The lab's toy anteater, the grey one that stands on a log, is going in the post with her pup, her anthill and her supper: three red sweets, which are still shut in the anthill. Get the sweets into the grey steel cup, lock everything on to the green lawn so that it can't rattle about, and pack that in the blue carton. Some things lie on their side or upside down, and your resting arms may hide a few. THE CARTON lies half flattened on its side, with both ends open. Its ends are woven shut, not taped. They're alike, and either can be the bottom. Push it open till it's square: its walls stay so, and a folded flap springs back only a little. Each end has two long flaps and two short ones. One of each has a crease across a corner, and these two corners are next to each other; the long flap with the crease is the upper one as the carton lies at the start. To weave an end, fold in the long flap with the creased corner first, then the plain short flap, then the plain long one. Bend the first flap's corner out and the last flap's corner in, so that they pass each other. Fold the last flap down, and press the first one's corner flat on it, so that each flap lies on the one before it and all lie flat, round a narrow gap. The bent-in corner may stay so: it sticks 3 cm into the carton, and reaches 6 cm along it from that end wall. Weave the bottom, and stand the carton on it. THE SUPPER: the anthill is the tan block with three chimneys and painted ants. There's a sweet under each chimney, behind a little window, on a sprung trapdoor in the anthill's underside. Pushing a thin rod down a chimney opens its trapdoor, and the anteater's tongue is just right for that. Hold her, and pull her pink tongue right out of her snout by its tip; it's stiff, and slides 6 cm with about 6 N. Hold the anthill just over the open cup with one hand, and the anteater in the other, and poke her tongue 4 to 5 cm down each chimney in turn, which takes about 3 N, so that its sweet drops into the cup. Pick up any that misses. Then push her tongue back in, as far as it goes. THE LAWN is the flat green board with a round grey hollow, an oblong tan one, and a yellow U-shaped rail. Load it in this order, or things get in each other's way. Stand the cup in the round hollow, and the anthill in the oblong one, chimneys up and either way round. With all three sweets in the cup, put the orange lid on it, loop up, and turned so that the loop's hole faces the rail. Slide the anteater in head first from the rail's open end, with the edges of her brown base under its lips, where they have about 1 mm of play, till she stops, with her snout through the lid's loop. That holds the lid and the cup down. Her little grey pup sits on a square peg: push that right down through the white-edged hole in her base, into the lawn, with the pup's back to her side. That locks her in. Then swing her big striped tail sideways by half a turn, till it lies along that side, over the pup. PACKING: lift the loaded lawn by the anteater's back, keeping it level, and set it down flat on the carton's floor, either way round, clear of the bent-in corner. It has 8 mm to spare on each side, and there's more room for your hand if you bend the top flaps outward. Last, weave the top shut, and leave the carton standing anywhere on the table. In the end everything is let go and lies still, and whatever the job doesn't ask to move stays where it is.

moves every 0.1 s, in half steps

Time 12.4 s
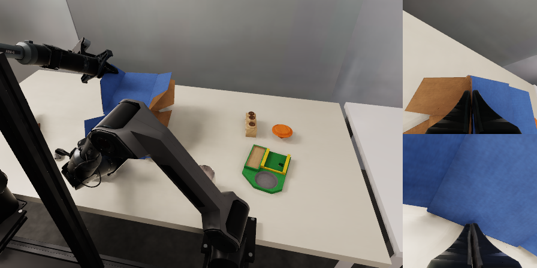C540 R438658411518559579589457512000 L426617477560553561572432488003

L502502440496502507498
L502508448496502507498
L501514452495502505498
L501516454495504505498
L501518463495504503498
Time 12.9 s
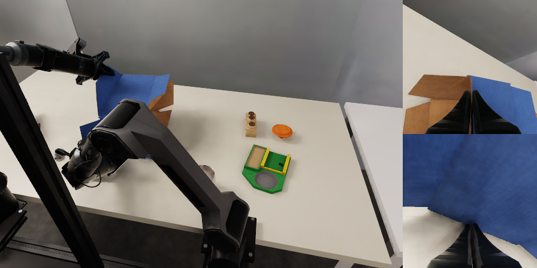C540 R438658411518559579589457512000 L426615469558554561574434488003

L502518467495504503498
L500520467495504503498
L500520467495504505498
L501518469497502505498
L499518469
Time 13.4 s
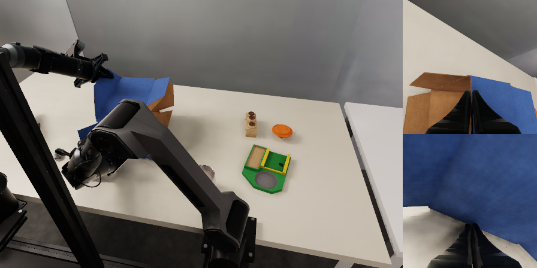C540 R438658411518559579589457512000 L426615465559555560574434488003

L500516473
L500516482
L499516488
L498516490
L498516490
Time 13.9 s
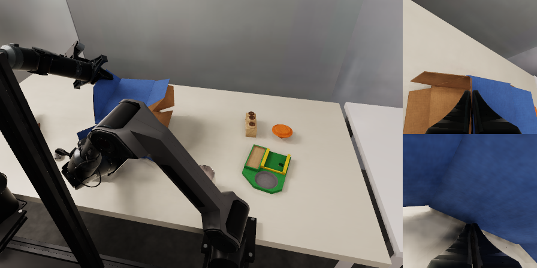C540 R438658411518559579589457512000 L426615463559555560574434487003

L498516490
L498516490
L498514490
L498514492
L499510496
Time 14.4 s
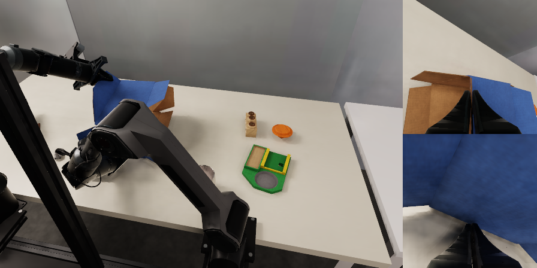C540 R438658411518559579589457512000 L426616462559555559574434488003

L500508498
L500508498
L500508498
L500508498
L500508498
L498508499
L498508499
L498506499
L498506499
L498506500
L498506500
L498504500
L498504500
L498506500
L498504500
L498504500
L498504500
R493476481498498500500 L498504500
R487454462499498502500 L498504500
R483432446497496503500 L498504500
R482436457501496504500 L498504500
R478426458498492507500 L498504500
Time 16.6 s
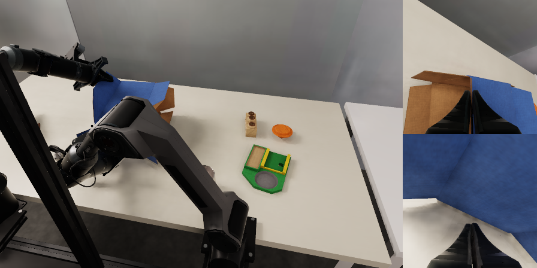C540 R437653406517562577590458514000 L426616462559556559574434488003

R476418459492488510500 L498504500
R470404454489484513500 L498504500
R474426461492486510500 L498504500
R481426461488484511500 L498504500
R484418461483480514500
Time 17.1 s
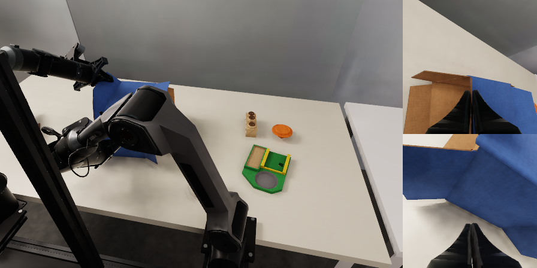C540 R434640400509568572590464523000 L426617462559556559574434488002

R488410460481478517500
R504408466479476517500 L496502501
R520410471479476517500
R523420474481478517500
R530422478486476518500 L503498512501510506498
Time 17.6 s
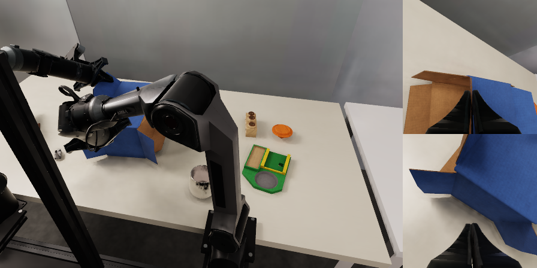C540 R438625396494579561589477538000 L426617462559556558575435488002

R539424481486474520500 L509496520503518512498
R541424482489472521500 L514494525503524514498
R546424485495474524500 L511492528506526515498
R551426488500474527500 L507490531506524515498
R553426491505474528500 L505490532506522517498
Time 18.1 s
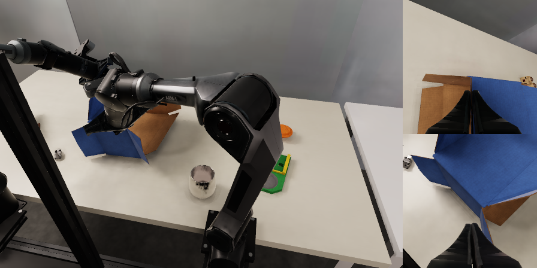C540 R450613395476582553585492552000 L430618465563562548577442473002

R533444490507480521500 L502490524505514511498
R535446492513484521500 L504490524504514509498
R546446495521486526500 L508490525504518509498
R553442498523486527500 L512490524502520510498
R549452497531488527500 L514490523505524513498
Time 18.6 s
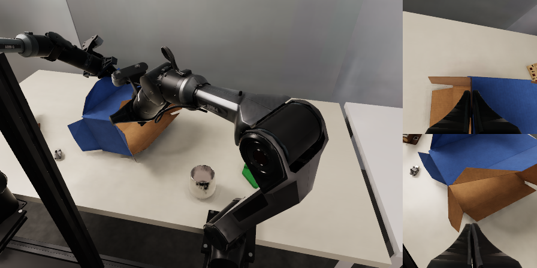C540 R462606396461574555582499558000 L432617469563566541578452459003

R542464496535492527500 L515492521505524513498
R530470497532494523500 L512494518502520510498
R512472497522494515500 L516496515502524510498
R499470496515496511500 L518498516503526512498
R495472495510496508500 L513498511500520508498
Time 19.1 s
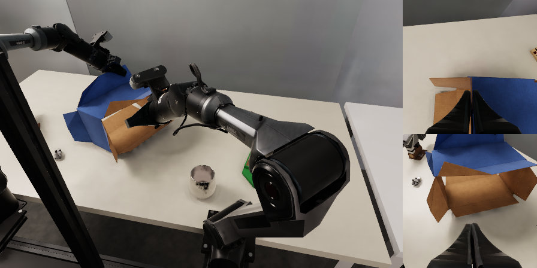C540 R468605396454563562580500560000 L435616473563570534572464441003

R495476495510498506500 L514500507500518508498
R495476495510498506500 L514502505500516508498
R492476494510498506500 L516504506500518508498
R492476494508496506500 L515504505500520508498
R492476492507496504500 L514506505500520508498
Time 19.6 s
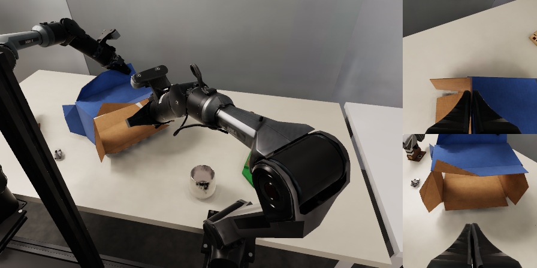C540 R468605396454563563581500559000 L439616474563573528563474427003

R492476492509496504500 L513506503500520510498
R492476492507496504500 L508506500498512507498
R492476492507496504500 L502506500493502504498
R492476492507496504500 L496508499490496500498
R492476492507496504500 L496508499489494498498
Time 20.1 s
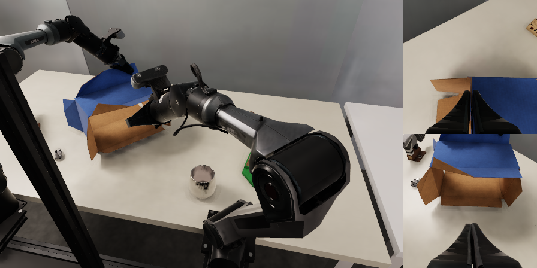C540 R468605396454563563581500559000 L441616475562574525557479421003

R492476492507496504500 L494508499489494498498
R492476492507496504500 L494508499489494498498
R492476492507496504500 L494508499489494498498
R492476492507496504500 L496508499489494498498
R492476492507496504500 L496508499489494498498
R492480494507496504500 L498506499491494498498
R493486496505498503500 L496506499491494498498
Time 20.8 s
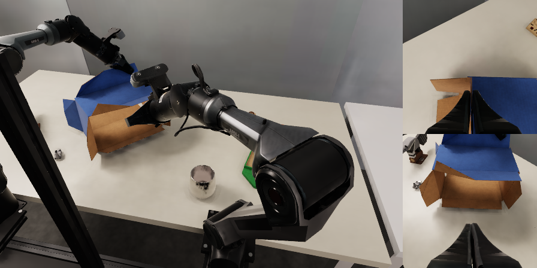C540 R468603396453561564580500560000 L441616475562574525557479421003

R496490499 L496508499489494498498
R496492501 L498508499489496498498
R498492500 L498508499489496498498
R496492501 L498506499491494498498
R498492500 L496506499491494498498
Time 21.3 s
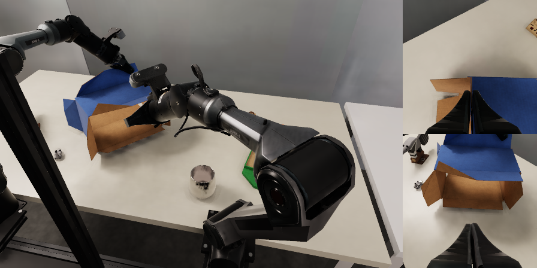C540 R467603395452561564580500560000 L441616475562574525557479421003

R499492502 L495506497491494498498
R499492502 L497508497491496498498
R496492501 L495508497491496498498
R496492501 L495508497489494498498
R496492501 L495508497489494498498
R498492500 L495508497489494498498
R498492500 L495508497491496498522
R499492502 L495508497491496498522
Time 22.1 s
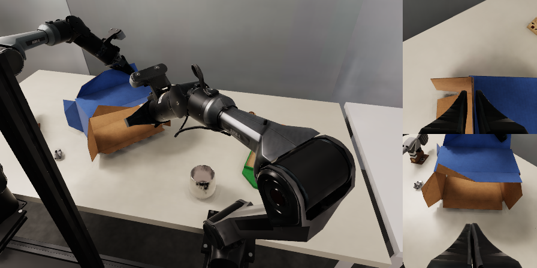C540 R468603395452561564580500560000 L441618475561576524557479421016

R499492502 L498504499493496498514
R496492501 L502486500497494495500
R496492501 L502478500499494494500
R496492501 L502478500499494494500
R496492501 L502478500499496494500
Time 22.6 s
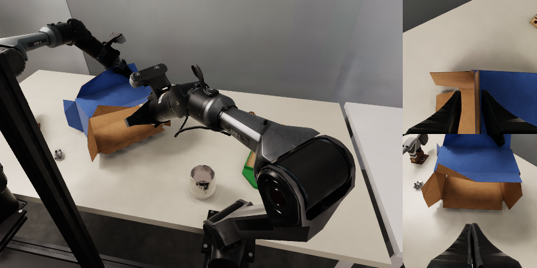C540 R468603395452561564580500560000 L440620475560577522558477422024

R496492501 L502478500499496494500
R499492502 L504478499499496494500
R499492502 L504478499499496494500
R496492501 L504478499499496494500
R496492501 L504478499499496494500
R496492501 L504478499499496494500
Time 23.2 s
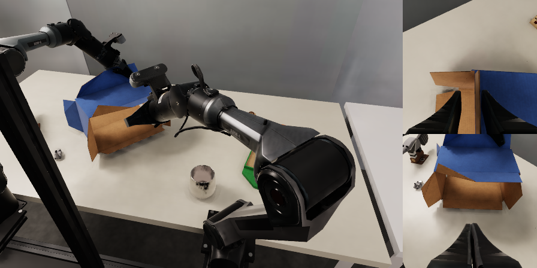C540 R468603395452561564580500560000 L440620474560577522558477422024

R499492502 L504478499501496494500
R499492502 L502480501
R496492501 L502480501
R496492501 L502482501
R496492501 L502482501
R496492501 L502482501
R496492501 L502482501
R499492502 L502482501
R499492502 L502482501
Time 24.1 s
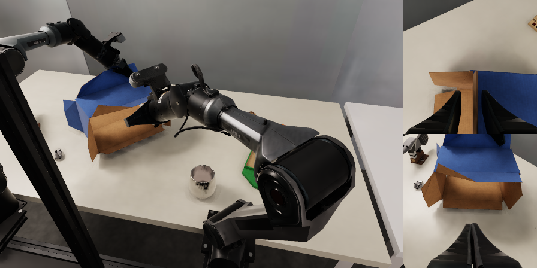C540 R468603395452561564580500560000 L440619474561576522559476423024

R496492501 L503486503
R496492501 L501492504
R496492501 L499496504
R499492502 L499496504
R498492500 L501496504
R496492501 L500498502
R496492501 L500498502
R496492501
R496492501
R496492501
R499492502
R499492502
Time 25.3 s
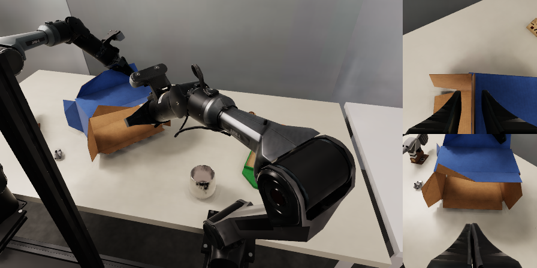C540 R468603395452561564580500560000 L440618474562575523559475423024

R496492501
R496492501
R496492501
R498492500 L483464496
R496492501 L465426490500496498500
R497492503 L462402478494484493495
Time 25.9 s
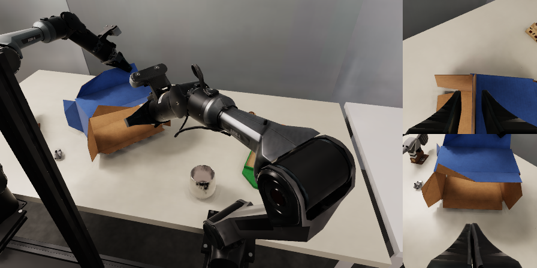C540 R468603395452561564580500560000 L438611474562574525561475425023

R499492502 L465394467489472488495
R499492502 L473412463482464486492
R496492501 L478432460476462487494
R496492501 L482460461471464489493
R496492501 L485476464469464489495
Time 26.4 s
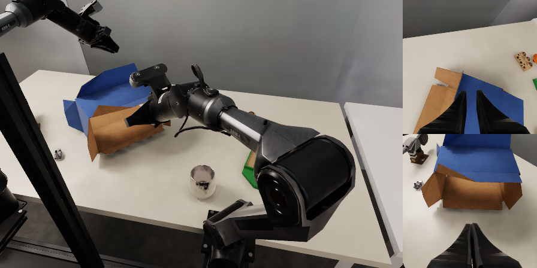C540 R468603395452561564580500560000 L433593468562571534574460446010

R496492501 L490490467469464491500
R496492501 L495498468467464491500
R498494500 L500508473468464493492
R499492502 L501514477468464493492
R499492502 L504524481468464495500
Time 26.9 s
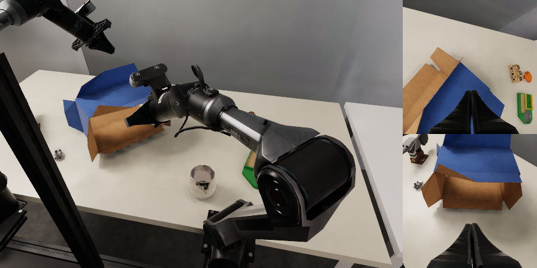C540 R468603395452561564580500560000 L432592463558574534581446478000

R496494501 L505528486470462495500
R496494501 L508534490472462494500
R498494500 L509538494472462496500
R499494502 L513544493472462496500
R499494502 L515550494472460496500
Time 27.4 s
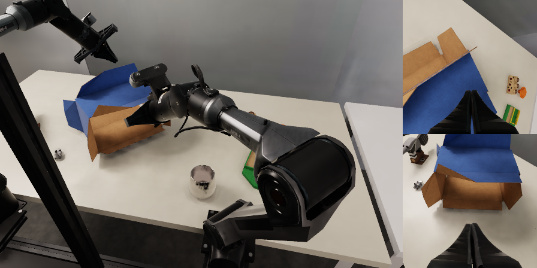C540 R468603395452561564580500560000 L434599460552579533580441512000

R498494500 L517560494474460496500
R496494501 L519566493475460498500
R496494501 L523576492475458498500
R498494500 L525580492477460497500
R499494502 L518564496484472500500
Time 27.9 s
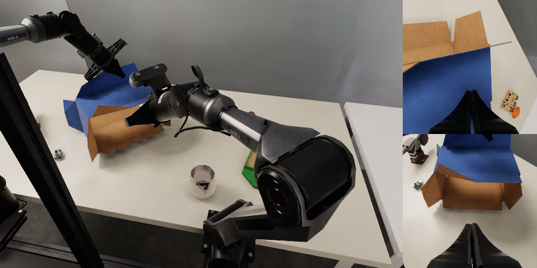C540 R467603395452561564580500560000 L439612457546583533570444544000

R499494502 L508560500490484502500
R498494500 L504556501497492503500
R498494500 L502556501
R498494500 L502548501
R498494500 L500540500
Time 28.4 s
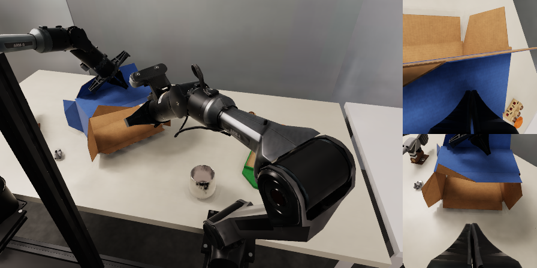C540 R467603395452561564580500560000 L439621456544584534567445550000

R498494500 L500534500
R499494502 L500532498
R499494502 L500528498
R498494500 L497530497
R496494501 L494536493497502505500
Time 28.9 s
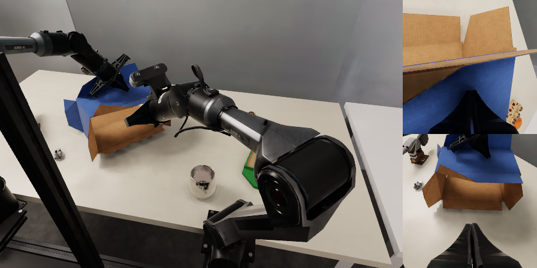C540 R467603395452560564580500560000 L439622457545582536565443550000

R496494501 L494540491495502505500
R498494500 L494538491494502508500
R499494502 L492538492494504508500
R499496502 L491538490492504510500
R499494502 L491538490492504510500
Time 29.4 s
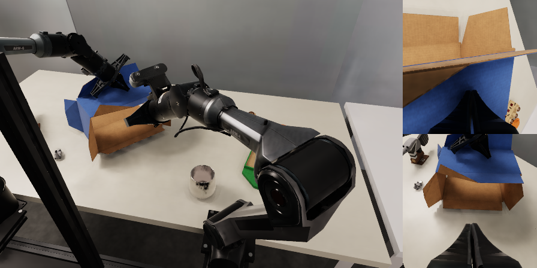C540 R467603395452560564580500560000 L439622457546581537564441549000

R499494502 L491538490492504510500
R498496500 L491538490492504508500
R498496500 L491538490492504508500
R498496500 L491538490492504510500
R498496500 L493538489492504510500
R498496500 L491538490492504510500
R498496500 L491538490492504508500
R499494502 L491538490492504508500
R499496502 L491538490492504510500
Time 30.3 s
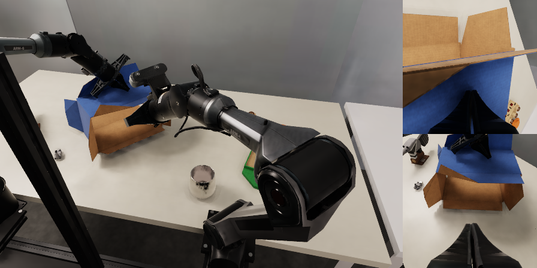C540 R467603395452560564580500560000 L439622457546581537564441549000

R499496502 L491532490492504510500
R498496500 L491528488492504510500
R498496500 L491528490490502509500
R499496502 L491528490490502509500
R500496502 L491528490492504508500
R499496502 L491528490492504510500
R498496500 L493528489492504510500
R498496500 L493528487492504510500
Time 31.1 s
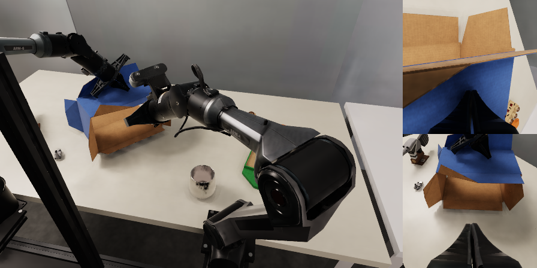C540 R467603395452560564580500560000 L439622457546581537564441549000

R498496500 L491528490492504510500
R499496502 L491528490492504510500
R499496502 L491528490492504508500
R498496500 L491528490492504508500
R498496500 L491528490492504510500
R499494502 L493530487492504510500
R500496502 L493528487492504510500
R499496502 L486528485492504508500
R498496500 L481530482492504510500
R498496500 L481530480492504510500
R498496500 L481530480492506510500
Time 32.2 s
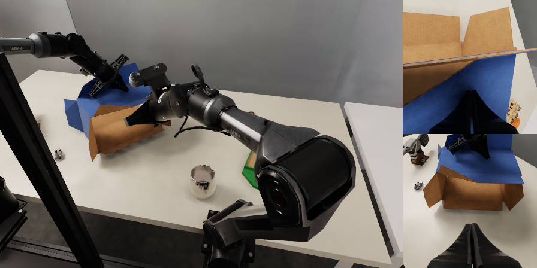C540 R467603395452560564580500560000 L439622456546581537564441550000

R498496500 L478528478492506508500
R498496500 L479528480492506508500
R499496502 L482528484492504508500
R500496502 L486530485492504508500
R500496502 L489528486492504508500
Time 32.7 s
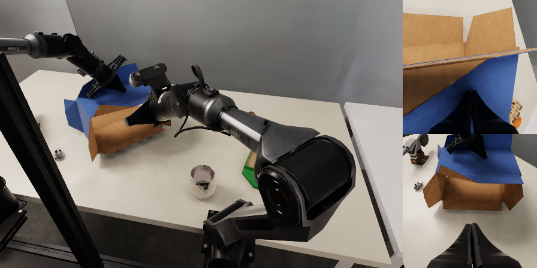C540 R467603395452560564580500560000 L437622455546581537564441549000

R498496500 L489528486492504508500
R498496500 L489528488492504508500
R498496500 L491528488492504508500
R498496500 L491528488492504508500
R498496500 L491528488492504508500
R500496502 L491528488492504508500
R500496502 L491528488492504508500
R499496502 L491526488494504508500
R498496500 L491526490494502508500
R498496500 L491524490493502506500
L491524490493502506500
R498496500 L491524490493502506500
L491524490493502506500
R500496502 L491524490493502506500
R500496502 L493524489493502506500
R498496500 L491524490493502506500
R498496500 L491522490493502506500
R498496500 L493522489493502506500
R500496502 L493522489493502506500
R500496502 L489524486493502506500
R498496500 L484522483493502506500
R498496500 L484524483493502506500
R498496500 L481524482493502506500
L481524482493502506500
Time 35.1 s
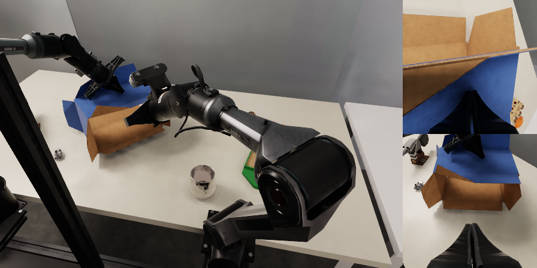C540 R467603395452560564580500560000 L435622454545581537565442549000

R500496502 L484524483493502506500
L489522486493502506500
R498496500 L491522490493502504500
L491522490493502504500
R498496500 L491524490493502504500
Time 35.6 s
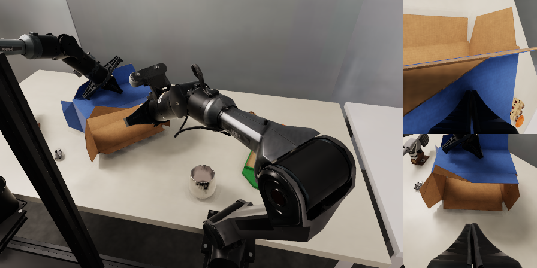C540 R467603395452560564580500560000 L434622453546581537565442548000

R500496502 L491524490493500506500
R500496502 L491524490493500506500
R498496500 L493522489493500506500
L494522491493500506500
L494524491493500506500
R500496502 L494522491493502506500
R500496502 L494522491493502506500
L494522491493500506500
L493522489493500506500
R472506511500496500500 L494522491493500506500
R445516521498494499500 L494524491493502506500
R431524529495494497500 L494522491493502506500
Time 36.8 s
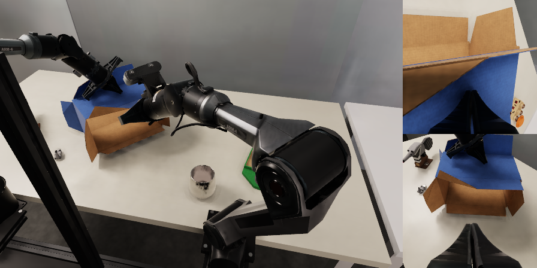C540 R462603397450559563578500562000 L434622453546581537565442548000

R426534534495494495500 L494522491493500504500
R426540534494494493500 L494522491493500504500
R426534534495494495500 L494522491493500506500
R426534534495494495500 L494524491493500506500
R429534531495494495500 L494522491493500504500
